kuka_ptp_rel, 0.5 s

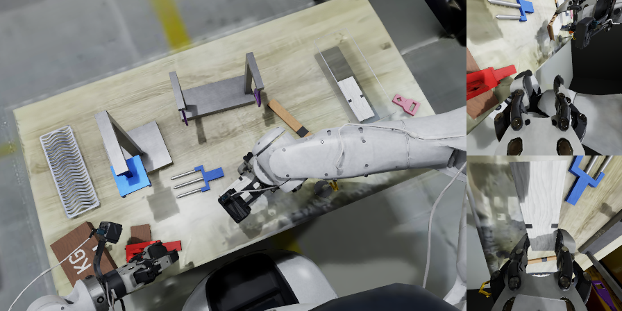R joints -6 -44 -13 -110 -42 -33 61, 359 -136 70, 13 11 -99, 94 31 16, 52. L joints 100 -54 -84 -113 1 -12 -66, 269 118 119, 12 -87 -47, -29 -48 82, 41. Camera 219 -15 908, 24 -11 -96, -40 -91 0

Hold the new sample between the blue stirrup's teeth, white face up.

R: PTP_REL {A1 -3.80, A2 -2.65, A3 2.16, A4 -3.29, A5 -15.51, A6 -1.99, A7 -8.05}
R: GRIP(10.7)
L: PTP_REL {A1 -0.03, A2 0.01, A3 0.04, A4 0.00, A5 -0.04, A6 0.00, A7 0.13}
L: GRIP(41.4)
